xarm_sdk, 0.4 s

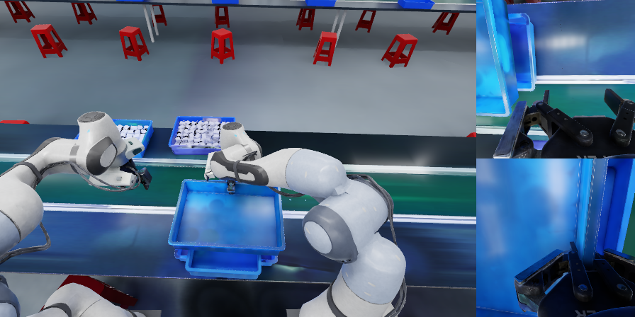R 492 -25 205, -12 2 -99, 99 -3 -12, 10. L 424 339 323, -1 -5 -100, 4 100 -5, 87. Camera -100 -37 1078, 67 -2 -74, -1 -100 2
right.set_servo_cartesian([492.2, -25.0, 205.4, -173.3, -0.8, 88.2])
right.set_gripper_position(93)
left.set_servo_cartesian([424.3, 339.0, 323.4, -176.9, -0.3, 177.7])
left.set_gripper_position(841)

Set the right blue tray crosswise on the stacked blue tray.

right.set_servo_cartesian([497.9, -22.5, 202.5, -174.2, -0.4, 88.1])
right.set_gripper_position(0)
left.set_servo_cartesian([424.3, 339.0, 323.3, -176.9, -0.3, 177.7])
left.set_gripper_position(848)
